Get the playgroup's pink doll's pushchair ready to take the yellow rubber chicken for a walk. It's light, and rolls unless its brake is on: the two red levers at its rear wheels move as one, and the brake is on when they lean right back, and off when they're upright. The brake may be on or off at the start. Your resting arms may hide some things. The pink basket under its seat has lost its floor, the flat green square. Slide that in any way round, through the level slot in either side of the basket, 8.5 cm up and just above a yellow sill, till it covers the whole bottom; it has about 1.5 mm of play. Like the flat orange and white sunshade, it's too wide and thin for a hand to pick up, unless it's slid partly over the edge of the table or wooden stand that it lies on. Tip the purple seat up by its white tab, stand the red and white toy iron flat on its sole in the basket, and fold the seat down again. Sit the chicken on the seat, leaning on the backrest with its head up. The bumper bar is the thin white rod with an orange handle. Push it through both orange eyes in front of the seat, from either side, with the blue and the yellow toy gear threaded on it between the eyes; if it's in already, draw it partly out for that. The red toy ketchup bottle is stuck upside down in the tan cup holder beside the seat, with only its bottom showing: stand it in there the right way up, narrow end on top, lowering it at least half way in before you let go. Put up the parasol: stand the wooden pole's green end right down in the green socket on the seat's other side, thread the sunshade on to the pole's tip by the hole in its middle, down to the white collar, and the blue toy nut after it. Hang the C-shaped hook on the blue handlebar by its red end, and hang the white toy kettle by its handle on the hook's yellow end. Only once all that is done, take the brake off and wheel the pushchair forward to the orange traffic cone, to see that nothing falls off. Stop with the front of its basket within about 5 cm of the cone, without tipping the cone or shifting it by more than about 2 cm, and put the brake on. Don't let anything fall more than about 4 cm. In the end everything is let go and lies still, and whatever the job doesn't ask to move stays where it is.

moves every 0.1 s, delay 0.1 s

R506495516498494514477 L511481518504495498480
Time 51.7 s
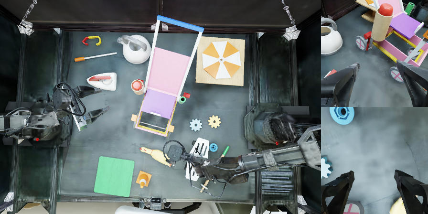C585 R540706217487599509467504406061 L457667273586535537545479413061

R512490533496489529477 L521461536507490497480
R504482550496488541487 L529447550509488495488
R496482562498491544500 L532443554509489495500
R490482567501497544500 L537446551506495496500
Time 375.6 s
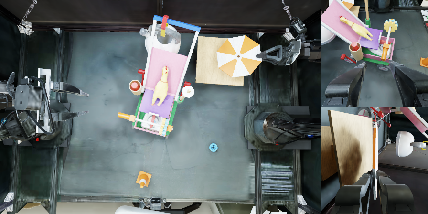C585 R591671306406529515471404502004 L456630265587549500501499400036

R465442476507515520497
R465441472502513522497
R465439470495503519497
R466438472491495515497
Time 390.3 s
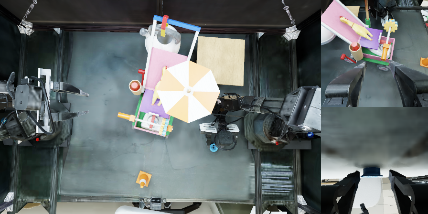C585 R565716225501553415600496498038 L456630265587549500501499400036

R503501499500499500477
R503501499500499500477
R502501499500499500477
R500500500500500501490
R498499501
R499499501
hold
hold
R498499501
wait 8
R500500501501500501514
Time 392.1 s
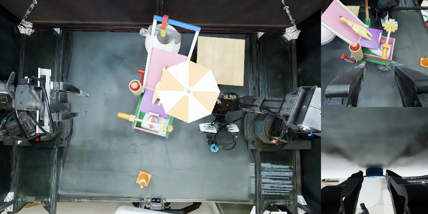C585 R564716225500553415600496498033 L456630265587549500501499400036

R500500501501500501512
R501501501500500500509
hold
hold
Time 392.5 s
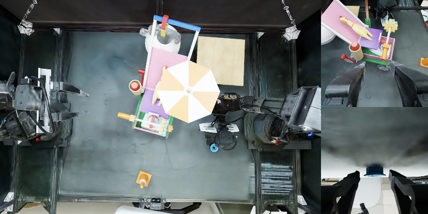C585 R564715226500553415600497499043 L456630265587549500501499400036

hold
R500493511
R500486523500500500500
R498484527
R497486525502502501500
R500496507501501500500
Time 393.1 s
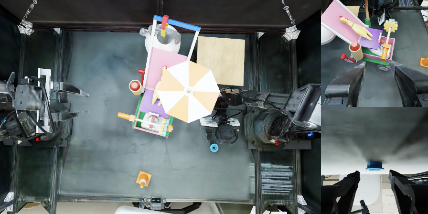C585 R564712232500553415600498499043 L456630265587549500501499400036

R502504493500500499500
R502506491
R504505492
R502502496
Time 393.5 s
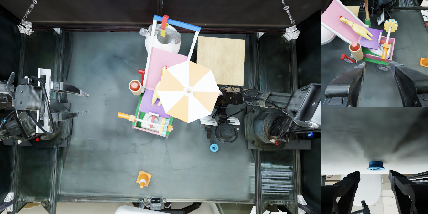C585 R564712232500553415600498498043 L456630265587549500501499400036

R501501498500500500500
R501500498
R501500498
R501501498
R501500498
R502500498
R501500498
R501500498
R502501498
R501500498
R501500498
R501500498
R502501498
R502500498
hold
R502501498
R502501498
R501500498
R501500498
R501500498
R502500498
R502500498
R502500498
R502500498
R502500498
R502500498
R504502494500499499500
R507505490
R506508485
R505510482499499498500
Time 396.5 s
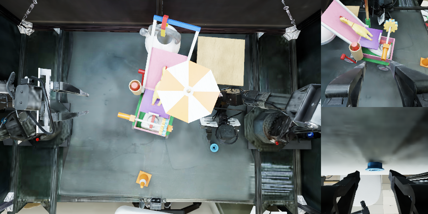C585 R564712231500553415600498498043 L456630265587549500501499400036

R504511483
R503510485
R504507490
R504505494
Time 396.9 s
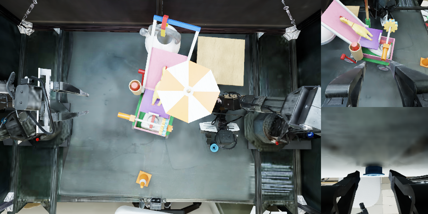C585 R564715226501553415600497499043 L456630265587549500501499400036

R503503496500500499465
R504502497500500499465
R504502497500500499477
R504502497500499499477
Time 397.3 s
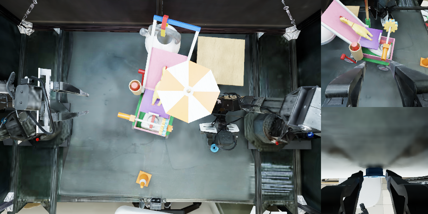C585 R564716226500553415600497498033 L456630265587549500501499400036

R503502498500499499477
R502501499500500500490
R501500500
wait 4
R501500500500500500514
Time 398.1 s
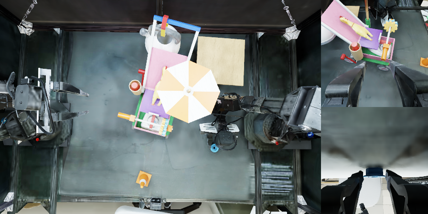C585 R564716225500553415600497498033 L456630265587549500501499400036

R501500500500500500512
R501500500500500500510
hold
hold
